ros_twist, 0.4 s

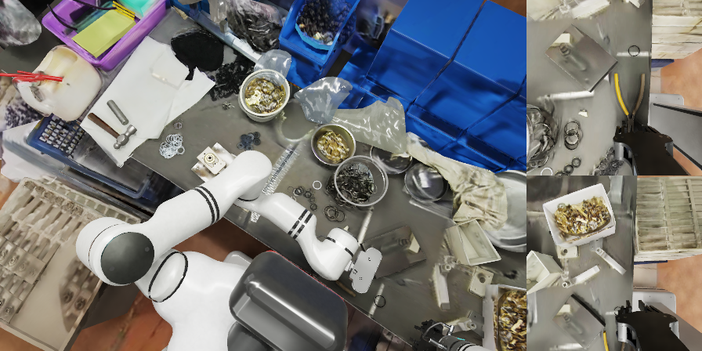R 166 -350 112, 0 0 -100, -100 -7 0, 25. L 195 -84 20, 0 -9 -100, -100 -7 1, 32. Camera 102 46 933, 22 15 -96, 55 -83 0

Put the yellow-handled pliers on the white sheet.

right_twist: {linear: {x: 0.000, y: 0.000, z: 0.000}, angular: {x: 0.00, y: 0.00, z: 0.00}}
right_gripper: {position: 0.025}
left_twist: {linear: {x: 0.000, y: -0.002, z: -0.013}, angular: {x: 0.01, y: 0.00, z: -0.01}}
left_gripper: {position: 0.000}
